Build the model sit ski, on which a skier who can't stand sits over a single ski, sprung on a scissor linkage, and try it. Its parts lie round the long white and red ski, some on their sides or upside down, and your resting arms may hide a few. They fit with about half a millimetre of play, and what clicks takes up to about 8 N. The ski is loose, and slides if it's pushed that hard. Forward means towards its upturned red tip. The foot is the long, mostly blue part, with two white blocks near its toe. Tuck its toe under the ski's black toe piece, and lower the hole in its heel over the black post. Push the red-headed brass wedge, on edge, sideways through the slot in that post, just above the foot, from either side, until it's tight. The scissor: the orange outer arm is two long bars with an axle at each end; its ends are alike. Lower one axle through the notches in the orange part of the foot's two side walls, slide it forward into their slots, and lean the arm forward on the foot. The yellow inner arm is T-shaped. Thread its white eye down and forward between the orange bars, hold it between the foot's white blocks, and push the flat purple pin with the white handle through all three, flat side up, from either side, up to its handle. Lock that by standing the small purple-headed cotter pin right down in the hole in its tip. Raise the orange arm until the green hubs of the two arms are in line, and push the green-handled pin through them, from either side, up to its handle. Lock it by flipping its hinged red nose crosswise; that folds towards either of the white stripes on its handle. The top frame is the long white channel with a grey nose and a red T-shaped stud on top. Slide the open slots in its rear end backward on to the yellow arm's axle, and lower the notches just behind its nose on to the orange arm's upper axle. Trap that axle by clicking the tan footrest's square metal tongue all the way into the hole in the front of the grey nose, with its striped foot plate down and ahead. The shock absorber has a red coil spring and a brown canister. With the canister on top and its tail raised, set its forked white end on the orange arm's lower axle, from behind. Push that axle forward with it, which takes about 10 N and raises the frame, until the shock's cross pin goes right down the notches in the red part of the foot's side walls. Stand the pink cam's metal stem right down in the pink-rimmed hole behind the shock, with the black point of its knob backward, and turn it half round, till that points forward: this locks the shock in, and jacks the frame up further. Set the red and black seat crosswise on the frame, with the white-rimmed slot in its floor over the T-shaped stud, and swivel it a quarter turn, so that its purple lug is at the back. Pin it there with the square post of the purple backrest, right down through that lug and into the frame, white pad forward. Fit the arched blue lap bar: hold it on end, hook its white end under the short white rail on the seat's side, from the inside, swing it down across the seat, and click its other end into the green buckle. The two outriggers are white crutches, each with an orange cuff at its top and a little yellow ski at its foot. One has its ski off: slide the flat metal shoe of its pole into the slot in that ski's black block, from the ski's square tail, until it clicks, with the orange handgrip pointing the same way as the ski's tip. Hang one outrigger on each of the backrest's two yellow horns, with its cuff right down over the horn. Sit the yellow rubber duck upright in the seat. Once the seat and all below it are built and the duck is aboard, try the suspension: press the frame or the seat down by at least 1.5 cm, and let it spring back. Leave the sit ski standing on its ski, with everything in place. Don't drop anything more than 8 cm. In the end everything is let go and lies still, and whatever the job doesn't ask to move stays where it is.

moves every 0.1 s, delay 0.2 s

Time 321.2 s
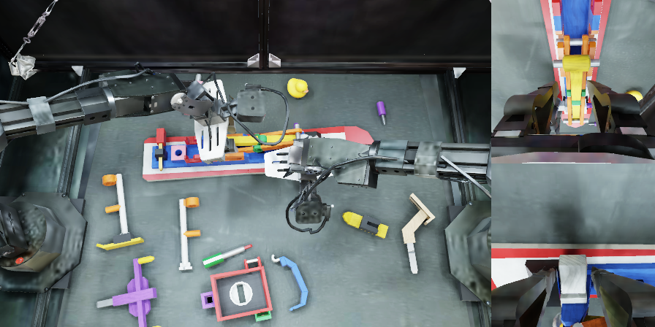C569 R521704327499597526600501502034 L487689334539592503496499600035

R501498497 L499489507501498498500
R500497497 L500488507502498497500
R501498497 L500488507502499497500
R501498498 L500489508502498497500
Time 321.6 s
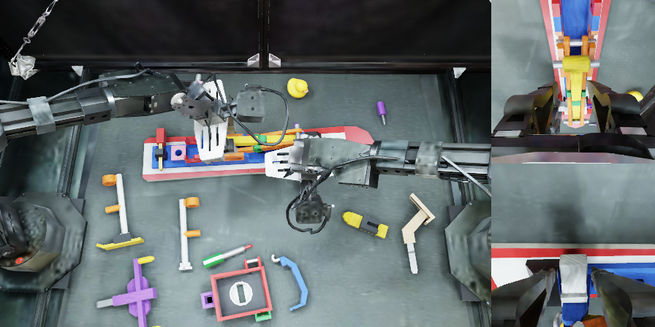C569 R521703326499597526600501502034 L487689334538592503496499600035

R501499497 L500488507501498498500
R500499497 L500488507
R501499497 L500488507502499498500
R501499498 L502483508503499496500
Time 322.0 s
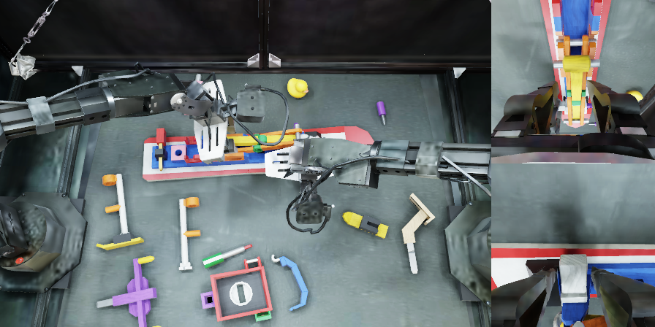C569 R521703326499597526600501502034 L487689333538592502496499600035

R501499498 L502479509503498495500
R501499498 L502479508503498495500
R501499497 L501484508503499496500
R501498498 L501488508502498497500
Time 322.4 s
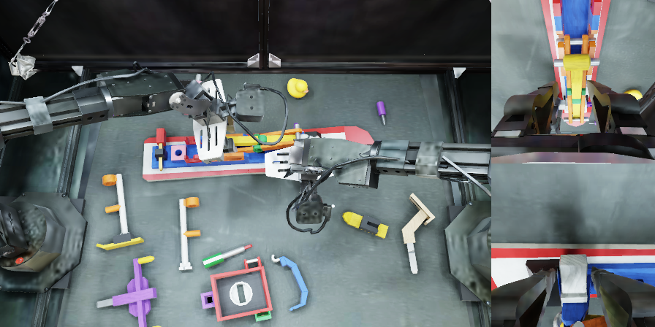C569 R521703326499597526600501502034 L487687334539592503496498600035

R501498498 L500492507
R500499498 L500494507501499499500
R501499498 L500496507
L499497507
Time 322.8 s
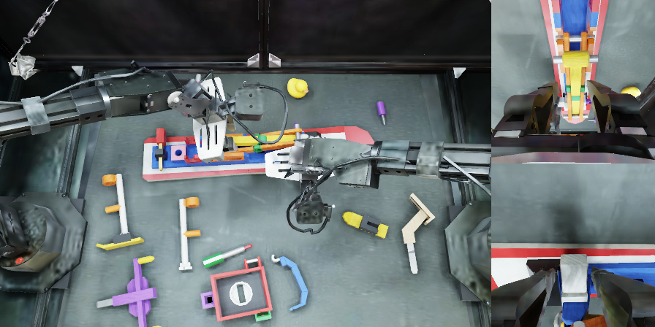C569 R521703326498597526600501502034 L487687334540592503496498600035

L500495508
R500499498 L500496507
L500496508
R500499498 L500496507
L500495507
L500496506
L501496506
L500496506
L500496505
L500496505
L500496506
L500496505
L500496506
L500496505
L500496506
L500496505
L500496505
L500496505
L500496505
L500496505
L500496505
L500496505
L500496505
L500496505
L500496505
L500496505
L500496505
L500496505
L500496506
L501496504
L501496503
L502496502
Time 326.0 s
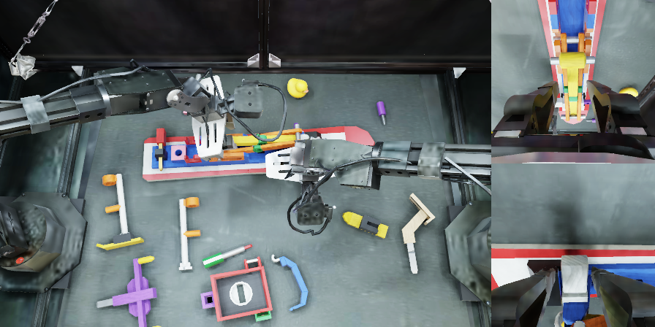C569 R521703326498597526600501502034 L487687335540591504495498600035

L502496502
L504502503
L506505503
L507508503
L507506502
L507506501
